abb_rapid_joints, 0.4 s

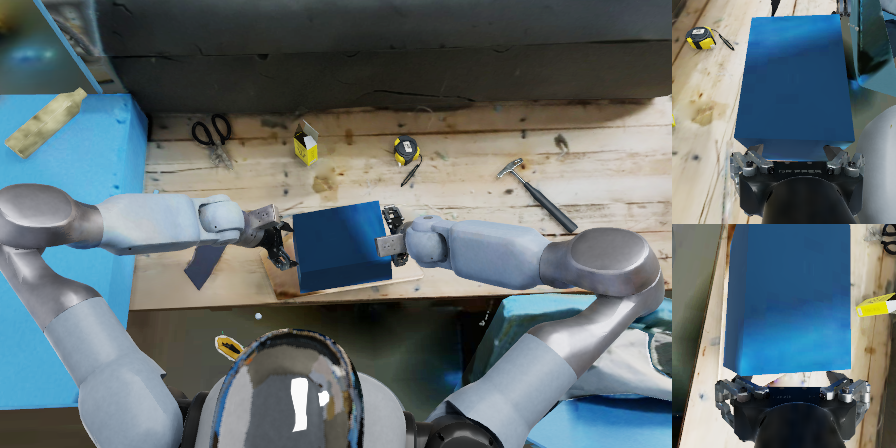R joints -138 -49 71 107 32 -27 -12, 483 -139 153, 37 21 -91, 87 27 41, 103. L joints -41 -46 108 -105 -73 19 9, 425 86 153, 14 -45 -88, -96 -28 -1, 88. Camera 26 -34 1364, 36 2 -93, 9 -100 1
T_ROB_R: MoveAbsJ [-137.5,-48.7,71.4,106.8,31.9,-27.2,-11.5], vmax, fine, tool0;
T_ROB_R: g_MoveTo 103.4;
T_ROB_L: MoveAbsJ [-40.9,-45.9,107.8,-105.2,-73.0,19.2,9.4], vmax, fine, tool0;
T_ROB_L: g_MoveTo 87.9;

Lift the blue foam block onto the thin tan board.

T_ROB_R: MoveAbsJ [-137.6,-50.1,71.0,107.2,33.0,-25.9,-10.5], vmax, fine, tool0;
T_ROB_L: MoveAbsJ [-40.1,-46.5,107.0,-105.0,-72.9,17.6,9.2], vmax, fine, tool0;
T_ROB_L: g_MoveTo 88.0;
